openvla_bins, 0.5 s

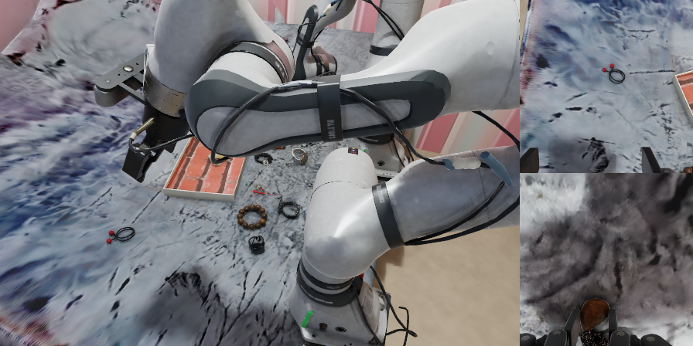R 193 -168 1334, 3 87 49, 98 -13 17, 29. L -199 -16 597, -42 54 73, 40 -61 68, 89. Camera 767, 0 -76 -66

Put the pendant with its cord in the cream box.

126 115 116 129 129 128 1 128 128 128 128 128 128 253
